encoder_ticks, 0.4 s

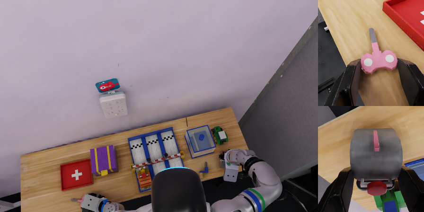R joints -43 -66 71 19 -66 -31 23, 259 -260 41, 24 -4 -97, 19 98 0, 50. L joints 9 13 -14 29 -53 -34 46, 118 342 9, 28 81 -51, 94 -33 0, 44. Camera -32 31 1159, 44 -1 -90, -5 -100 -1
1556,1296,2861,2266,1291,1697,2305,50,2155,2192,1889,2378,1449,1659,2572,44

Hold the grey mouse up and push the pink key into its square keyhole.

1495,1180,2802,2128,1490,1631,2469,8,2241,2252,1831,2181,1523,1724,2679,0
